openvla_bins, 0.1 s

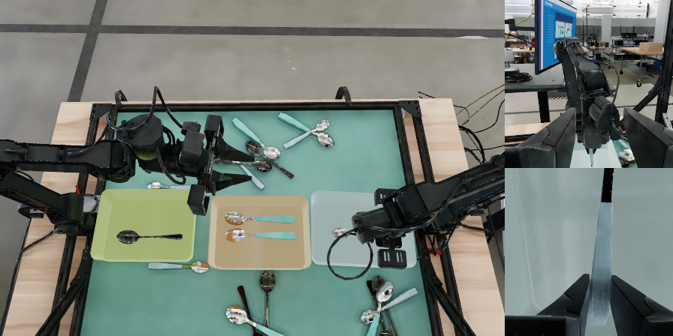R 324 169 967, 3 41 91, 8 -91 41, 14. L -10 2 712, 99 12 -9, -15 90 -42, 33. Camera 1016, -2 -42 -91

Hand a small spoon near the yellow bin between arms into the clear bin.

129 134 143 128 128 128 0 128 128 128 128 128 128 110
